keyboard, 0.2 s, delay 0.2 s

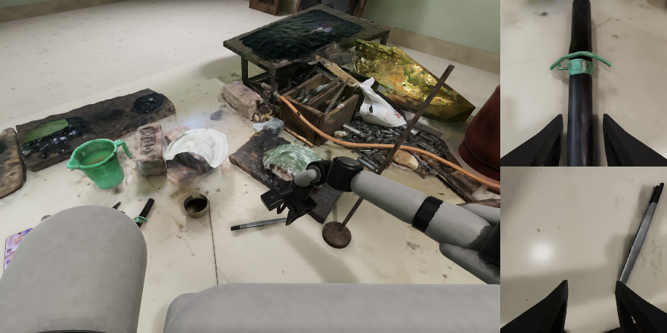R 98 605 384, -29 94 -17, -49 1 87, 40. L -380 725 389, 13 64 76, 98 1 -18, 33. Base. Camera 741, 0 72 69, 100 0 0

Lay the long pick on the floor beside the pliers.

L> d12 r31 w3 k1 q2 j1
